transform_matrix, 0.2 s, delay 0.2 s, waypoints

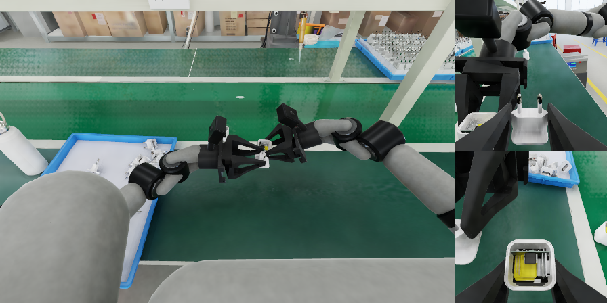R 463 -35 126, 7 86 -50, 99 -1 13, 35. L 404 -12 165, -3 -100 2, -99 3 -10, 33. Base. Camera 64 59 539, 69 0 -72, -1 -100 -1
right matrix: -0.109 0.991 0.074 0.463 0.504 -0.010 0.864 -0.035 0.857 0.131 -0.499 0.126; gripper: 0.035
left matrix: -0.104 -0.994 -0.031 0.404 0.021 0.029 -0.999 -0.012 0.994 -0.105 0.018 0.165; gripper: 0.033
base: 0.000 0.000 0.000

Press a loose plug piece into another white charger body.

right matrix: -0.112 0.990 0.086 0.463 0.504 -0.018 0.864 -0.035 0.857 0.140 -0.497 0.126; gripper: 0.000
left matrix: -0.108 -0.994 -0.019 0.424 -0.011 0.020 -1.000 -0.007 0.994 -0.108 -0.013 0.185; gripper: 0.000
base: 0.000 0.000 -0.001
